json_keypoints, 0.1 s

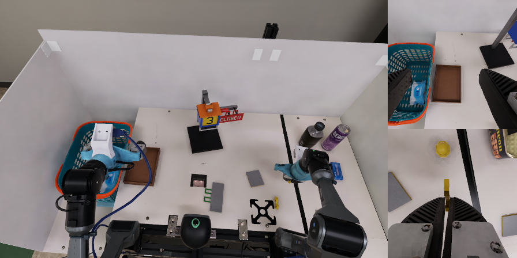R 235 -339 85, 14 -5 -99, -23 -97 1, 5. L 217 288 328, 78 -1 -63, 0 -100 3, 97. Camera -142 44 952, 57 2 -82, 6 -100 1
{"right": {"points": [218.5, -333.6, 204.0, 238.0, -326.8, 85.1, 232.2, -351.6, 85.4]}, "left": {"points": [123.2, 290.1, 403.1, 216.7, 230.1, 329.2, 216.4, 346.7, 326.2]}}

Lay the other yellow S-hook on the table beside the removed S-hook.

{"right": {"points": [213.7, -348.1, 181.5, 215.9, -338.3, 61.5, 210.2, -357.4, 61.5]}, "left": {"points": [123.2, 290.0, 403.2, 216.8, 229.9, 329.5, 216.5, 346.4, 326.4]}}
